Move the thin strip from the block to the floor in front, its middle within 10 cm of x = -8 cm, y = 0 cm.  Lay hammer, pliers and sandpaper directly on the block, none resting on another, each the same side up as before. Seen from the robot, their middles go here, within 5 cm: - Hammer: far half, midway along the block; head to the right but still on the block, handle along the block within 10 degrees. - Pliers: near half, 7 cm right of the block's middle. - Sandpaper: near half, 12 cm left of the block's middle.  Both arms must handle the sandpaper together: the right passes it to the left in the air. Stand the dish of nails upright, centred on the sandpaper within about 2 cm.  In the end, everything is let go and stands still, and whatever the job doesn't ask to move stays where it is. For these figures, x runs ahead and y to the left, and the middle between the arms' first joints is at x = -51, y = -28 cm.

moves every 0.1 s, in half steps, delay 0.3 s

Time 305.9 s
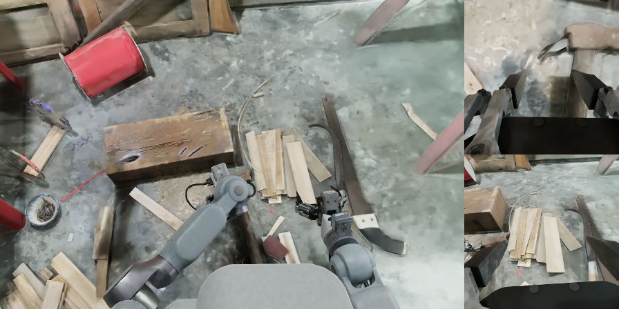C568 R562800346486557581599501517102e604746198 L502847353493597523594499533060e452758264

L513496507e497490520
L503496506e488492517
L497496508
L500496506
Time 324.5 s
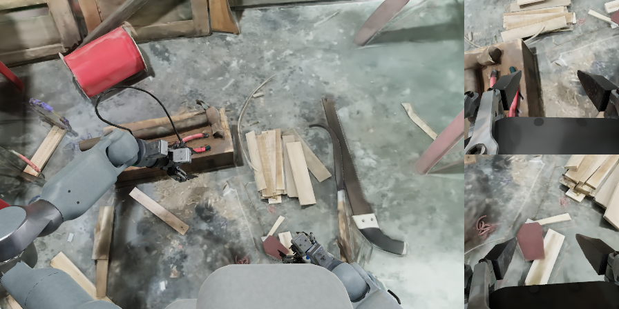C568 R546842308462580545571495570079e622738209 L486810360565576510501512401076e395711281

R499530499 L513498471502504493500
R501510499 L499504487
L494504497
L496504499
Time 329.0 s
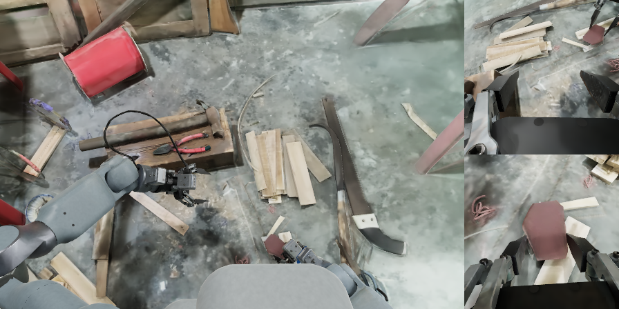C568 R542851307460582542570497572054e619743213 L493809347574567507495515401080e392714274

hold
R500498503
R500496503
R500498503
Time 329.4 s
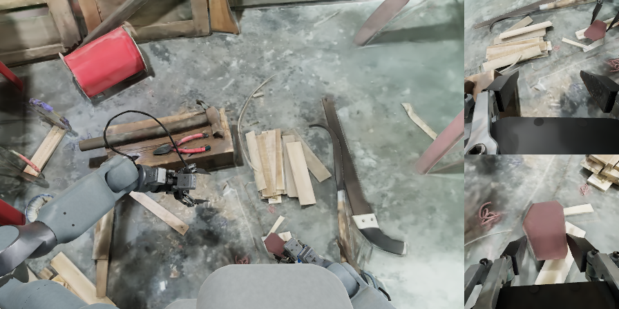C568 R542848308460581542570497572054e620741212 L493809347574567507495515401080e392714274

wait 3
R499474501
R496450504
R473426529503486500490
R453418549506476500490
R434420575510466499490
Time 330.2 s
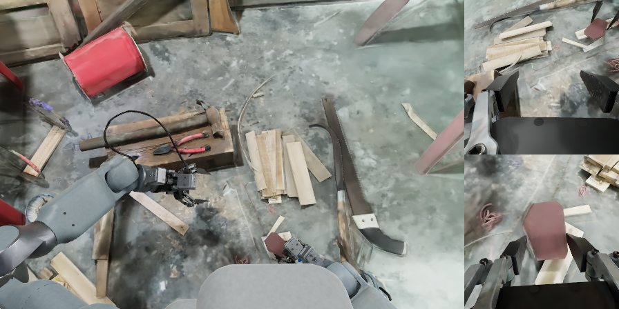C568 R541843308460582541569497573054e622741215 L493809347574567507495515401080e392714274

R421434582510460499490
R418446591511458497490
R419452592511458497490
R416456589511458497490
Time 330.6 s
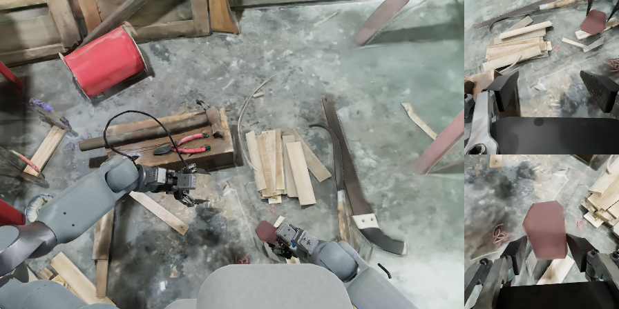C568 R528829320451580534549493587054e623742230 L493809347574567507495515401080e392714274

R418456593511458497490
R427460582510462499490
R435464577509466497490
R455476554506474497463
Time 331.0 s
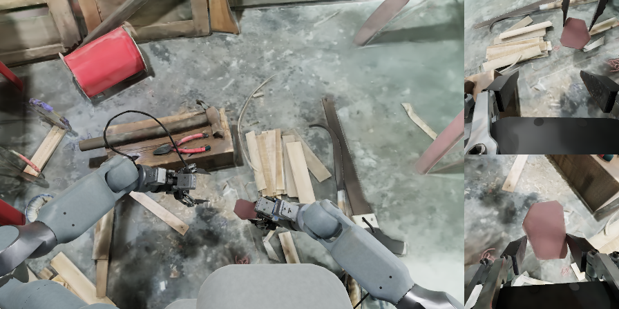C568 R513821336444579524522486597046e618745253 L493809347574567507495515401080e392714274

R467482540506482497480
R500500500500500500492
R500500500500500500500
R503504497
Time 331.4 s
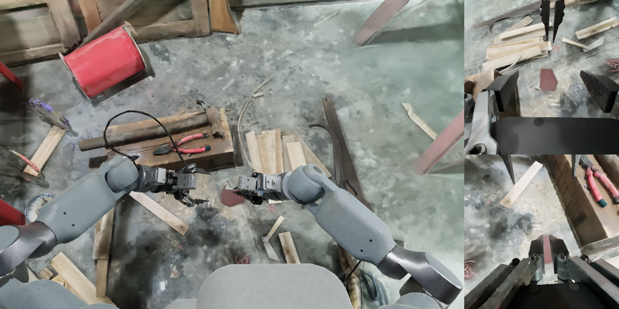C568 R505816346441579519507482598000e613745267 L493809347574567507495515401080e392714274

R496496507
hold
hold
hold
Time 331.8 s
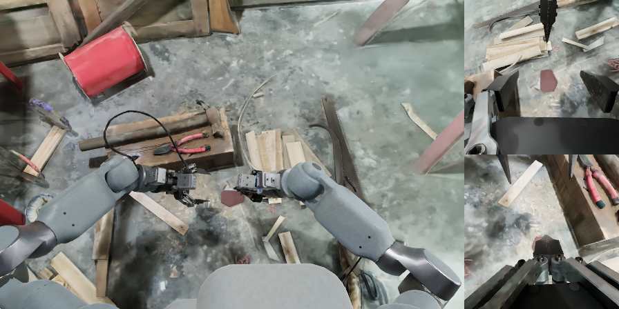C568 R505816346442579518507482598000e612744268 L493809347574567507495515401080e392714274

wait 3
R503522503497500497514
R507544507493500496510
R513576513490498493526
R517596517487498490519
